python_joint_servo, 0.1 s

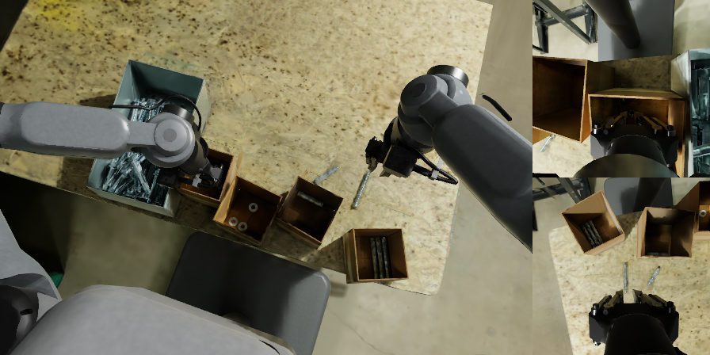R joints 78 63 -129 101 9 39 -41, 450 -205 148, -1 0 -100, 9 100 0, 21. L joints 152 37 -96 -119 25 -19 55, 343 122 18, 1 -21 -98, -1 98 -21, 15. Camera 138 -72 1000, 25 9 -96, 33 -95 0
right.servo_j([1.362, 1.100, -2.254, 1.764, 0.154, 0.685, -0.717])
right.gripper.move(0.021)
left.servo_j([2.659, 0.644, -1.678, -2.073, 0.428, -0.339, 0.965])
left.gripper.move(0.015)

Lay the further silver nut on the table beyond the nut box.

left.servo_j([2.654, 0.643, -1.681, -2.078, 0.423, -0.338, 0.968])
left.gripper.move(0.000)
